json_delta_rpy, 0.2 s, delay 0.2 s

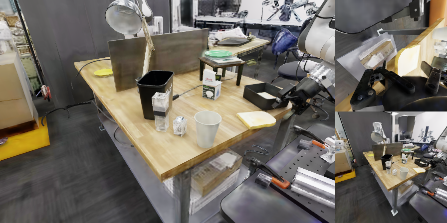R 291 -179 41, 29 59 -75, 33 67 66, 89. Camera 9 565 444, 71 -49 -50, -58 -82 -3

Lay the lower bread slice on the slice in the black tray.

{"arm": {"position": {"x": 0.4, "y": 2.2, "z": -3.8}}}
